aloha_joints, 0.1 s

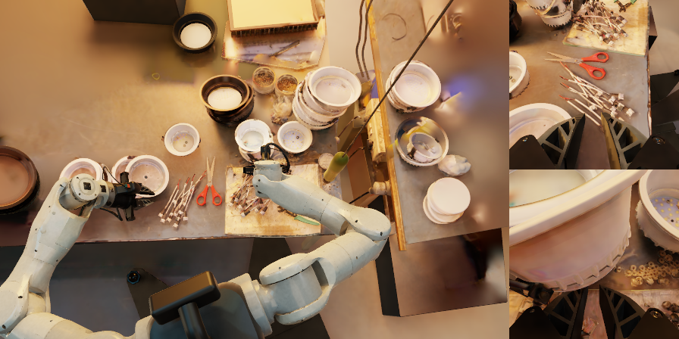R joints -78 -30 52 -108 106 23 -63, 402 -320 22, 43 -17 -89, -37 -93 0, 12. L joints 22 -44 -8 -85 -28 16 -63, 417 65 128, -11 -60 -79, -98 18 0, 18. Camera 5 -115 1377, 28 -12 -95, -39 -92 0
[0.388, -0.768, -0.138, -1.488, -0.487, 0.279, -1.098, 0.22, -1.358, -0.524, 0.908, -1.880, 1.854, 0.397, -1.099, 0.14]

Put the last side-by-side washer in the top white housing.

[0.388, -0.768, -0.138, -1.488, -0.487, 0.279, -1.098, 0.23, -1.333, -0.547, 0.902, -1.835, 1.846, 0.417, -1.082, 0.13]
